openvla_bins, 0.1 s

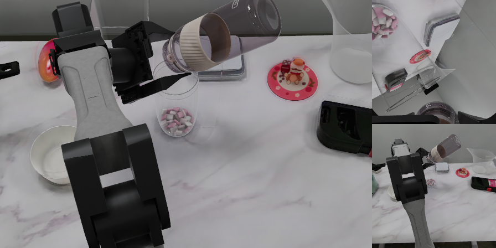R -11 -119 835, 69 -13 71, -24 -97 5, 66. Camera 813, 0 -58 -81

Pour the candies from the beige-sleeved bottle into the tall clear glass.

129 127 126 134 117 136 86
